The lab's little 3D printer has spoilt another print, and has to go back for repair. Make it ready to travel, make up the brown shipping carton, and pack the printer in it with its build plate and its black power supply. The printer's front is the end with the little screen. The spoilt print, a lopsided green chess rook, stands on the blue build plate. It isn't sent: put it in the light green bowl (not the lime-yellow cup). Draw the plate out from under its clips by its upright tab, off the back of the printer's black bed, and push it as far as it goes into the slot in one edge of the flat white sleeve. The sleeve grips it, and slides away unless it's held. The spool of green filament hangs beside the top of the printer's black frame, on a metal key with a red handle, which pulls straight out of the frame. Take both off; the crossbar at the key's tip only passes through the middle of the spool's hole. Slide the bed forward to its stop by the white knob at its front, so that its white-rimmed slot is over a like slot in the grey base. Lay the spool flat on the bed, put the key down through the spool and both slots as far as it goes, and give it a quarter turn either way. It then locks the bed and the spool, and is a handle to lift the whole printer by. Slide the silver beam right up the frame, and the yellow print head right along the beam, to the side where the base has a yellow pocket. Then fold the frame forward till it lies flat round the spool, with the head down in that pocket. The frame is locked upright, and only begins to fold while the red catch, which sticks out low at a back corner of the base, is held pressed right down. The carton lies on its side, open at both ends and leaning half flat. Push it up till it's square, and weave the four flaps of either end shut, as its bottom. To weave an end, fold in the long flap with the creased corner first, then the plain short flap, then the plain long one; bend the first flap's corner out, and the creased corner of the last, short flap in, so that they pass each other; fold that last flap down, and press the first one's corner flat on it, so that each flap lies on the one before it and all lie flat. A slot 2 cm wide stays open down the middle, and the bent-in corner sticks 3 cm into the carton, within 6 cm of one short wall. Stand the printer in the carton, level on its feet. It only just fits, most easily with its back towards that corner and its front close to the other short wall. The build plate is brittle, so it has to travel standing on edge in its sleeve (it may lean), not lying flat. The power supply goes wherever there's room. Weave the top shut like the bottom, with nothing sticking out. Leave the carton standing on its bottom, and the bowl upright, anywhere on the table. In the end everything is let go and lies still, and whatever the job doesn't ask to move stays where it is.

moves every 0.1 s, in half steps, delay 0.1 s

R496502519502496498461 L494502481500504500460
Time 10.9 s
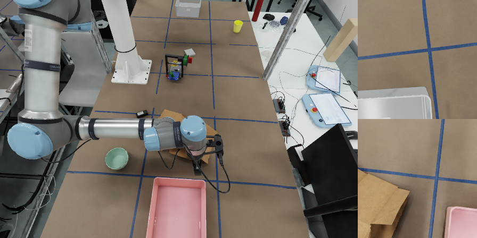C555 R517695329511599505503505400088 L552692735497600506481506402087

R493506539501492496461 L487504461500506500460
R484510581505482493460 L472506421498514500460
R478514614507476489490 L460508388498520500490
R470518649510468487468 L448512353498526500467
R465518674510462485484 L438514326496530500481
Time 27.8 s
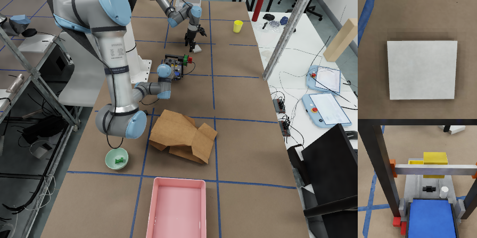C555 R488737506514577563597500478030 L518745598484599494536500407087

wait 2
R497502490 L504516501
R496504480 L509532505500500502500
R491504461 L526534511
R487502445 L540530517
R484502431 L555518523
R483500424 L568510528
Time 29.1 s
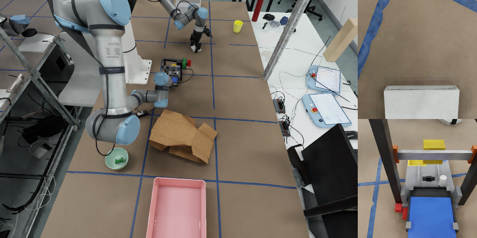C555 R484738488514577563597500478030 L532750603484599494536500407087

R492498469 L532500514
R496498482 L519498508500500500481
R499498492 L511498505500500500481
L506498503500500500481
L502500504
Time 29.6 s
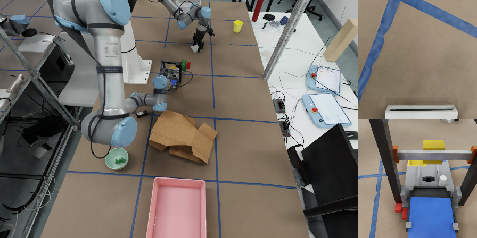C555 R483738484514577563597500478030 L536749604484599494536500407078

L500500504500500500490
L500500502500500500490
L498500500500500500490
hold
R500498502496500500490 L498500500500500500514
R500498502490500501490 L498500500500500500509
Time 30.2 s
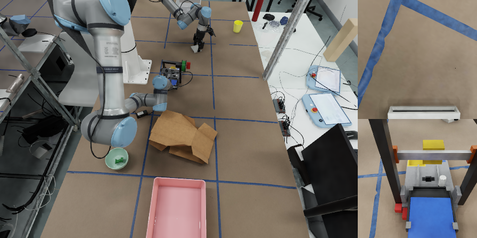C555 R484738484514577563597500478030 L537749604484599494536500407078

R500496502486500502490 L498500500500500500509
R500496502482500504490 L498500500500500500509
R497498488486500504490 L498500498505500491508
R493498473490500501490 L496500499508500481500
R489500457 L494500497514500464500
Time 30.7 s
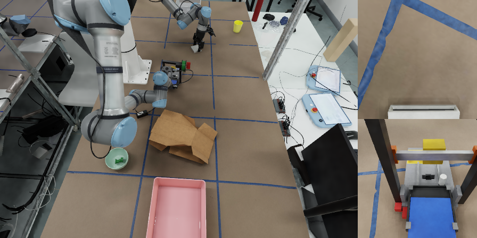C555 R483737484513581557597500478030 L536749604486599495536500407087

R487502443 L492500497520500449500
R486502435 L491498495524500437500
R486502431 L489496495526500430500
R486502433 L489494495527500428500
R486502437 L489492493527502428500
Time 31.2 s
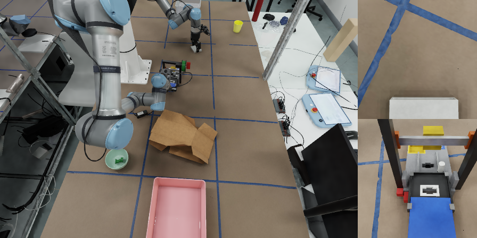C555 R481738475513582556597500478030 L535750604515599506536501407087

R488502455 L491492495522502437500
R492502469 L493492495520502447500
R496502482 L496492497513502462500
R497500490 L498494498507500477500
R500500496 L498496498504500487481
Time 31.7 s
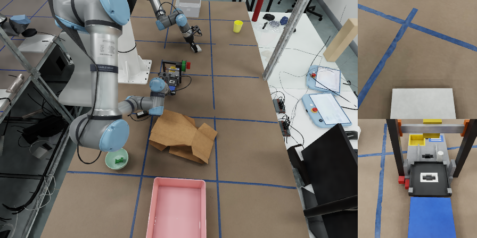C555 R480738470513582556597500478030 L534749603541590516535500406087

L500498498501500494481
L500500498501500496481
hold
L500500500502500498490
L500500500500500500490
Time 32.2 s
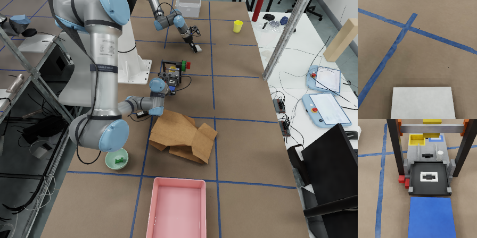C555 R480738469513582556597500478030 L534748603544588517535500407078

L500500500500500500490
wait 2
R499486492 L500480500
R498470486 L500458498
R519470490500496500490 L502444484500512502490
R538476497500492500490 L506436469500522502490
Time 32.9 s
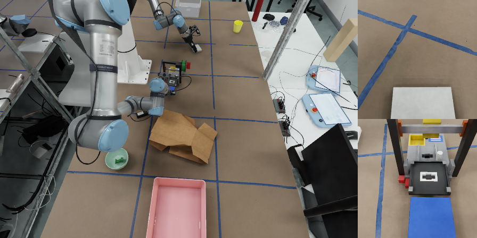C555 R480736469513582556597500478030 L533746603544588517535500406078

R576490511500486500490 L511438438500544500490
R608502527502482500490 L513442412500560500490
R642502539500476500490 L516442387500576500490
R665498548502472500490 L518442369498586500490
R680482553500470500490 L517442361498592500490
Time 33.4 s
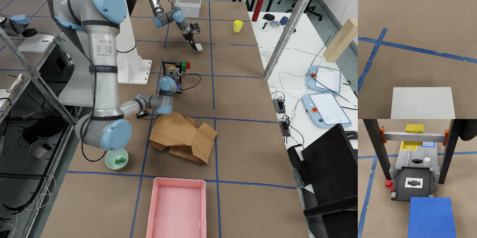C555 R495735471508582557599500487030 L535737591547588504508501400078

R688468556500470500490 L519442357498596500490
R690448555500470500490 L519444357500596500490
R690432553502470500490 L519444357500598498490
R684414554502470500490 L519444357500598498490
R680400553502470500490 L519444357500598498490
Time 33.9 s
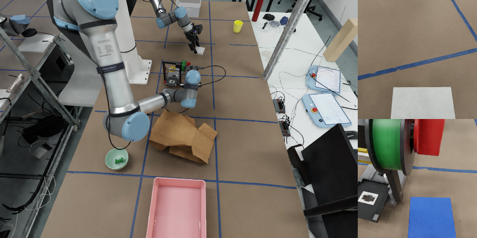C555 R520731479500582558600500501030 L537730572543589483463500407078

R665392548500472500490 L519442357500598498490
R655388546500474500490 L517442357498598500490
R623400549500478500490 L517442357498598500490
R597414553500482500490 L517442357498598500490
R560440559502488500490 L516444365498592498490
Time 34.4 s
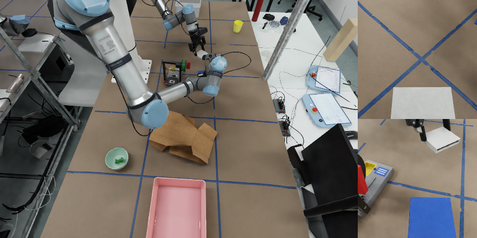C555 R545714487491581557599500516030 L540721548527589463419500441078

R532462563502494500490 L515448375498586498490
R514478549 L514456398498570498490
R506488534 L510464418500556500490
R501496522 L507474445500538500490
R499498512 L506484467500524500490
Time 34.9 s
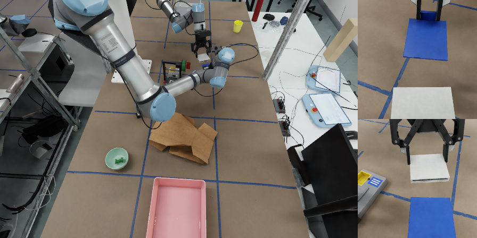C555 R550710493489581558598499519030 L541714532511588455403500476078

R499500508 L504490483500512500490
R499500506 L503494492500506500490
R499500504 L503496496
L504498498
hold
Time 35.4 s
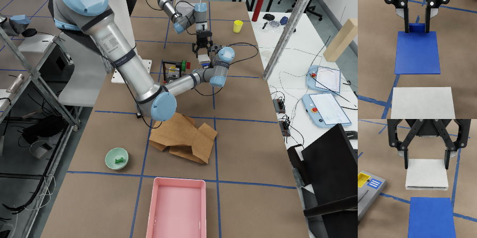C555 R550710494489581558598499519030 L541713529509588454402500481078

hold
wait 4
R493502511
R489502522
R486502530
R486502534
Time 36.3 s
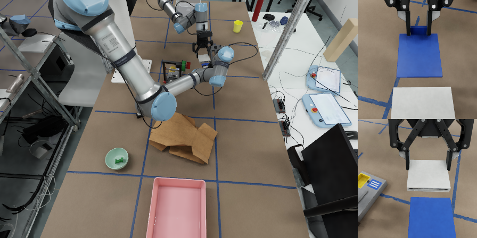C555 R549710496489581558598500519030 L542713529509588454402500481078

R488500536
R490500537
R491500543
R490500552
R489500562
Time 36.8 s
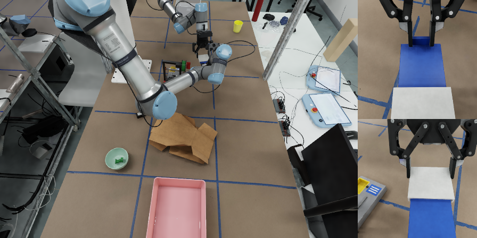C555 R547710501489581558598500519030 L542713529509588454402500481078

R488500568
R487500572
R486500570
R489500560
R490500550
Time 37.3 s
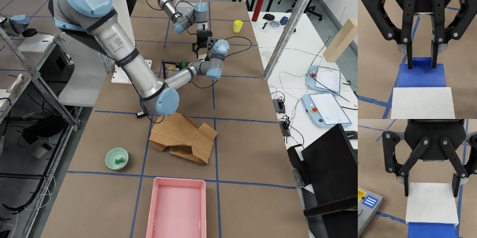C555 R545710512489581558598499519030 L542713530509588454402500481078

R494500535
R497500523
R497502512
R499502506
R499500504
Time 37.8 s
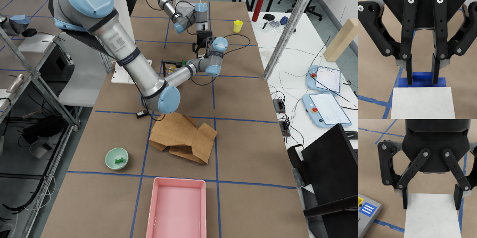C555 R545710515490581558598499519030 L542714530509589454402500481078

R499500504
R499500504
R499500504
R499500504
R499500504
R499500504
R499500504
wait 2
R499500504502500500517
R499500504502500500517
R499500504502500500517
R499498504500500500517
R498500502500500500516
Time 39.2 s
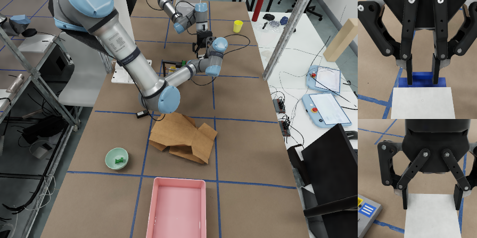C555 R544710516490581558598499519046 L542714530509589454402500481078

hold
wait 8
R503482488 L493504521500504500490
R505466475 L487508540500508500490
R498450466496502500500 L475516578500514500490
R495440458492504501500 L465522611500520500490
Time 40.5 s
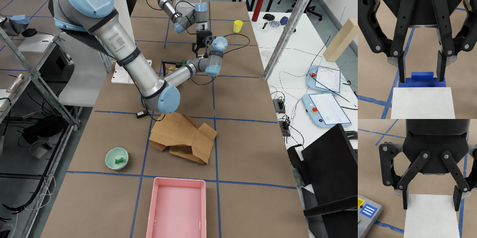C555 R544708515489581558598499519047 L540714532508588454401500483078

R466446470476508501500 L455530645500528500490
R439452479464512500500 L446534670500532500490
R408456491446518501500 L440538685500536500490
R379458501436522502500 L435540695500538500490
R361456503426526501500 L434540700500538500490
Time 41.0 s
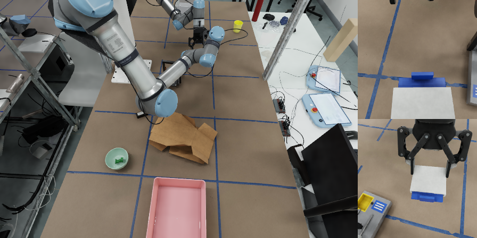C555 R537700512492590544599503512047 L533719555500588453400500499078

R351452502422526502500 L434540702500538500490
R345452503420528502500 L432540702500538500490
R343454503418528502500 L432540702500538500490
R343466503417528500500 L432540702500538500490
R341478505415528500500 L432540704500540500490
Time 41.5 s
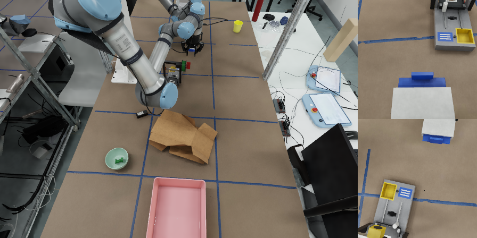C555 R514694514495600504600506495047 L523726585491588454402500519078

R354496506421526500500 L432540704500540500490
R364510507428524501500 L432540704498540500490
R390518505442518501500 L432540704500538500490
R414520504454514500500 L432542704500538500490
R442516505470510500500 L436540697500536500490
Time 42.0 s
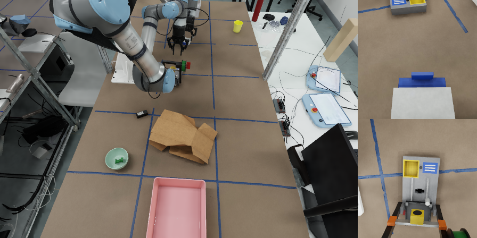C555 R494695514492595468598502481047 L513732615481588457408500540078

R466510504482506500500 L437540691500536500490
R482506502490504499500 L447542662500530500490
R492502501 L456544634500526500490
L469552594500518500490
L480558563500510500490
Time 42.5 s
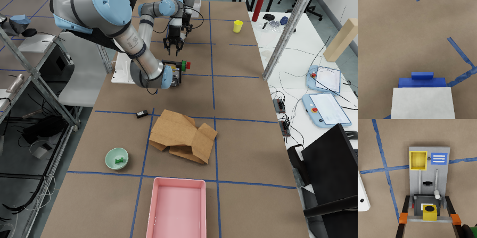C555 R490697515491592461598500479047 L504739639475588461416500554078

L488560538
L493562521
L497548508
L500532504
L500520502500500498514
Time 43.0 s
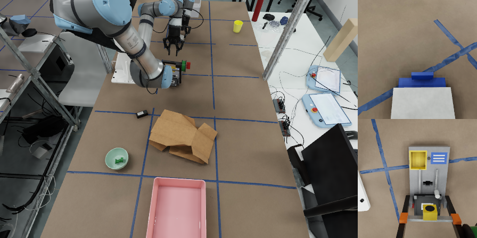C555 R490696515492592461598500478047 L503747644473588461417500556078

L500512502500500498509
L500506502500500498509
L502504502500500500509
L502502502500500500508
hold
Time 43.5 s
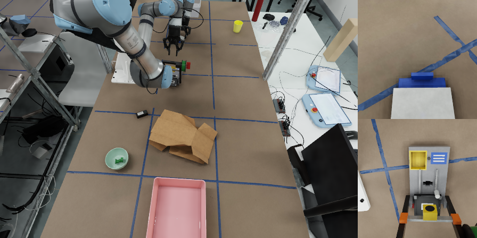C555 R490696515492592461598500478047 L503748644474588461417500556087

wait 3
R502522498 L500480500
R502544498 L500462500
R501584494 L498434498
R501616492 L496414500
R499628488498500502500 L496384500
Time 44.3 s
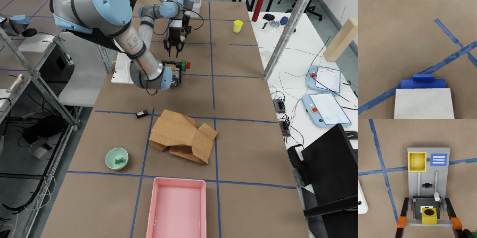C555 R490701515492592461598500478047 L503744644474588461417501556087

R498628482 L496360500
R495612478 L496350502
R493596475 L496346502
R493566479 L496368500
R494542485 L496390500
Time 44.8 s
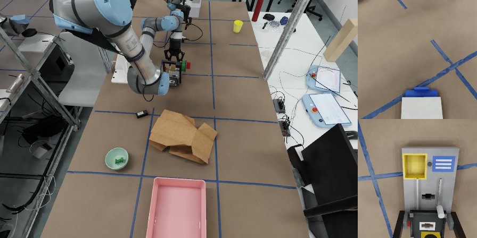C555 R490719512491592461598500478047 L503722644474588461417501556087

R497526490498500500460 L496426500
R497516494498500500460 L496454500
R498510496498500500460 L496476500
R498506498 L498488500
R498502500500500500464 L498494500
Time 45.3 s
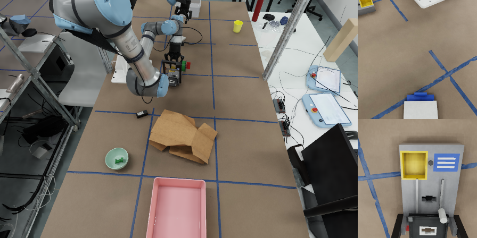C555 R490722511491591460598500478029 L503713644474588461417500556087

R498500500500500500472
R498498500500500500472
R500498500500500500472 L500504500
L500506500
L500506500
L500506500
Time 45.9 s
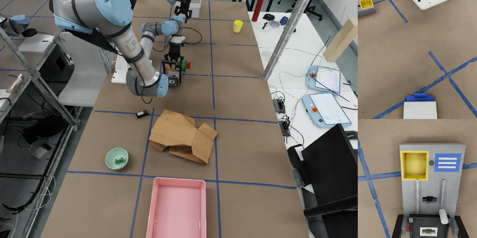C555 R489723511491591460598500478029 L503713644474588461417500556087

hold
hold
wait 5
R502498504500512500490
R505498507500522500490
R509498511500540500490
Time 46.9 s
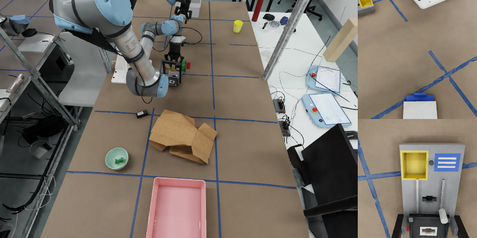C555 R490722511490591460597500476029 L503713644474588461417500556087

R512498515500554500490
R514498516500566500490
R514498518500572500490
R517498520500574500490
R517500520500576500490
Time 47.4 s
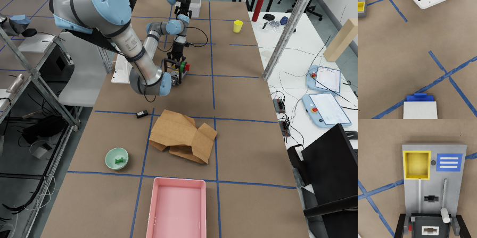C555 R492722513479591466585500448029 L503713644474588461417500556087

R517500520500576500490
R517500520500576500490
R519500520498576500490
R518500518498576500490
R518502516498576502490
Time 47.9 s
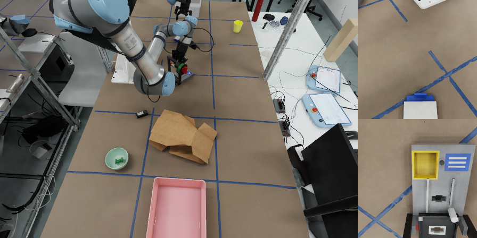C555 R494721517467592477558500419029 L503713644474588461417500556087

R518504516498578502490
R520504516500578502490
R520504516500578500490
R520502516500576500490
R520502514498576500490
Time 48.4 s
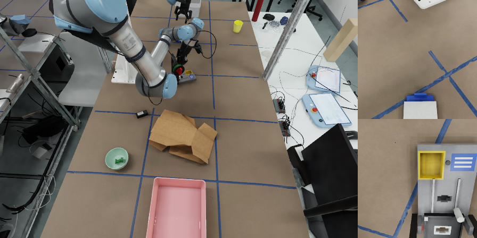C555 R497721519461592492522501402029 L503713644474588461417500556087

R520500514498576502490
R520500514500576502490
R518500512500568502490
R515502510500560500490
R511502507500542500490
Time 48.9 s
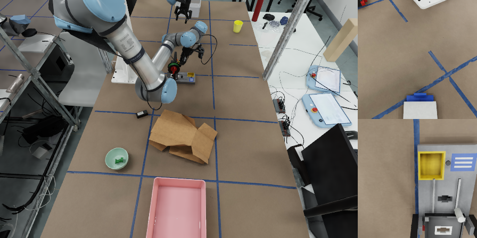C555 R500721522460591506487500401029 L503713644474588461417500556087

R506502503500526500490
R502502502500514500490
R500502500500506500490
hold
hold
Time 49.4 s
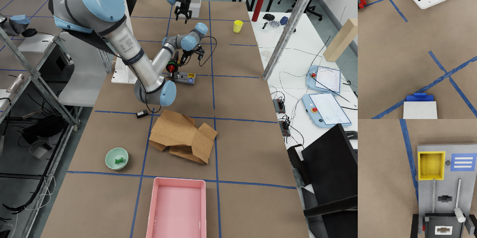C555 R501721523461592511473501404029 L503713644474588461417500556087

hold
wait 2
R500486498
R500470498
R500452498
R502438498
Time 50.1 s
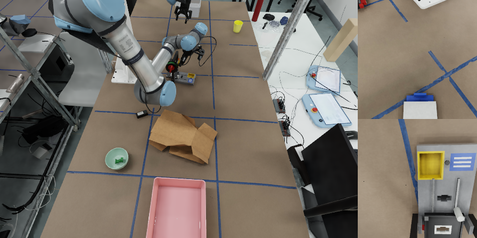C555 R501720522461591511473500404029 L503713644474588461417500556087

R502430502
R502430504
R503440508
R503452510
R503468510
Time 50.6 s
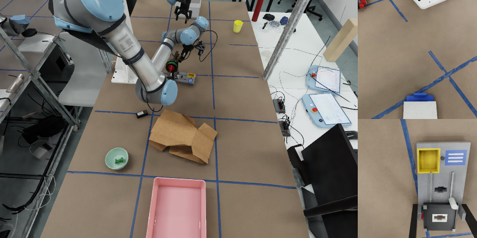C555 R501711522461591511473500404029 L503713644474588461417500556087

R503480508
R503486506500500500516
R505488505500500500516
R505490505500500500516
R502492504500500500516
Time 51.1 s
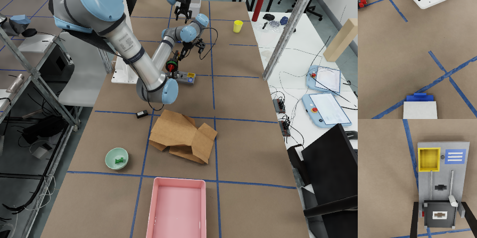C555 R501709523461591511473500404029 L503713644474588461417500556087

R502496504500500500515
hold
hold
R500504498
R500504498
R500504498
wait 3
R519496492 L515500488504496501460
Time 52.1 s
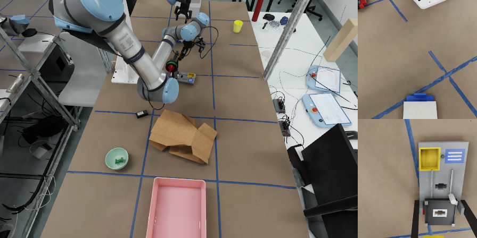C555 R502708523461591511473500404045 L503713644474588461417500556087

R538488485 L531500474506490501460
R556480477502498498500 L560500446513482504460
R567470472 L587500423519474506490
R548460462508486487491 L608502398525466509460
R525452455515476476491 L624502380529460510460
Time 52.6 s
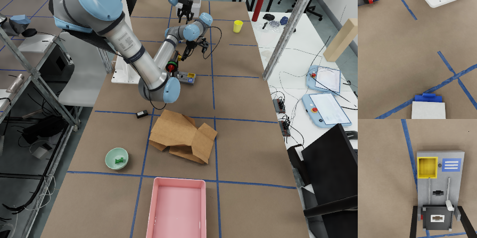C555 R508706520462592511473501404045 L510714637474590464413495549049

R495442442523460461491 L631502367534456512460
R473436431528450450490 L632502357536452514460
R458432421533440442500 L625502350538450513460
R446434418537436437500 L618502345540448513470
R439438415538432433500 L605502338542446515484
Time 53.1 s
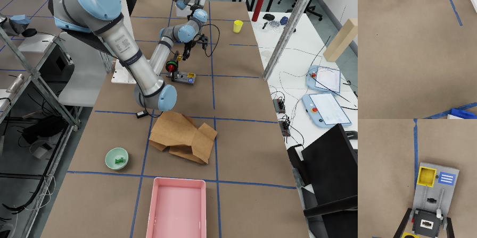C555 R506698510480597517499517401035 L530714617476594475405482525008

R437444413540430431500 L597502335542444515492
R435452411540428431500 L580502331544442517500
R435458411542428428500 L570502328544440517500
R435466411542428428500 L551502324546440516500
R433474412542428428500 L537502322546438516500
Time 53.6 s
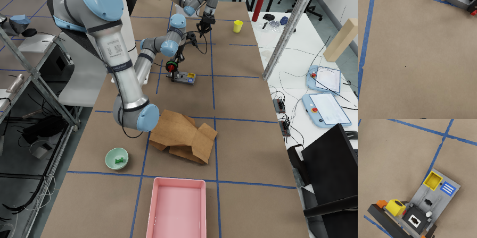C555 R497692496506594535543529415035 L543715592473596489405472490000

R433484412542428428500 L514502321546438516500
R431492410542428428500 L498502321546438516500
R431504410542428428500 L478502323546438516500
R430512408542428428500 L462502323546438516500
R435524411538434435500 L443502328546438516500
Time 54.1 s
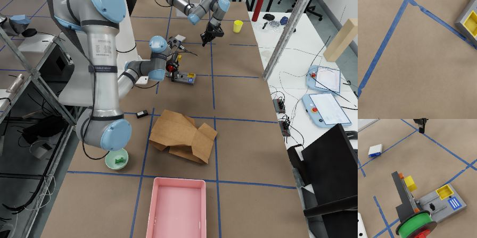C555 R487691483520578559581521445035 L544716565465594502417470453000

R437528417535438439500 L427502332546438516500
R447526432528450450500 L409502336546440516500
R457524445523460459500 L396500341544442517500
R471516463515474474500 L383500347544444515500
R483510478510484483500 L371500351542446515500
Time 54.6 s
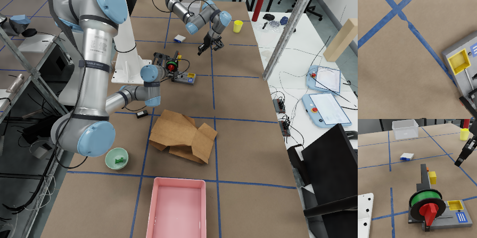C555 R479695473520561576596503472035 L532717541455589511439479424000

R490506487505492491500 L359500356540446515500
R495502495501496496500 L352500359538448515500
L353500373536452514500
L359500384532456512500
L382498406526464511500
